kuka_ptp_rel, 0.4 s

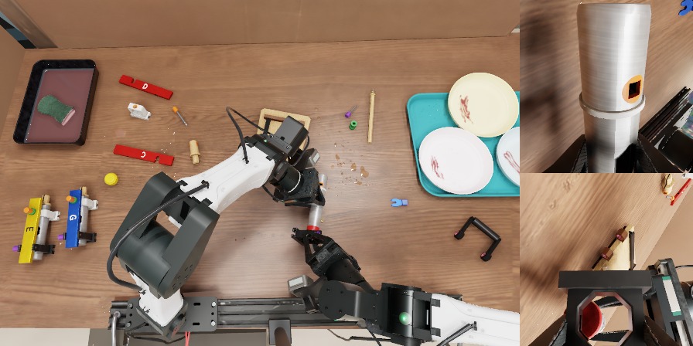R joints 80 45 11 -11 41 -77, 148 -58 109, 75 41 -52, 27 53 80, 42. L joints -38 113 71 -36 43 -31, 235 -77 78, -30 -63 -71, -8 -73 68, 28. Camera 63 38 795, 33 2 -95, -2 -100 -3

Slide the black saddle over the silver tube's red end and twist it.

R: PTP_REL {A1 -0.51, A2 -0.65, A3 -1.33, A4 1.94, A5 -0.05, A6 -0.15}
R: GRIP(0.0)
L: GRIP(0.0)
